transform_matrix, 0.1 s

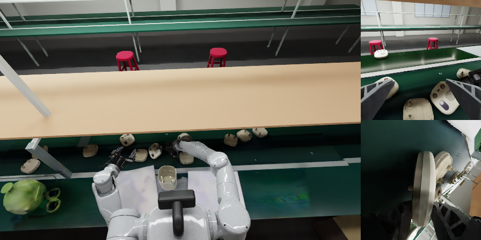R 566 133 69, 22 83 -51, -40 55 73, 25. L 458 301 240, 92 -28 -29, -29 -96 2, 79. Camera -105 -14 1142, 66 -2 -75, -5 -100 -2
right matrix: -0.890 -0.399 0.221 0.566 -0.040 0.550 0.834 0.133 -0.454 0.734 -0.505 0.069; gripper: 0.025
left matrix: 0.279 -0.287 0.916 0.458 -0.068 -0.958 -0.279 0.301 0.958 0.016 -0.287 0.240; gripper: 0.079

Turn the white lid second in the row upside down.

right matrix: -0.885 -0.409 0.220 0.572 -0.040 0.539 0.842 0.128 -0.463 0.736 -0.493 0.112; gripper: 0.006
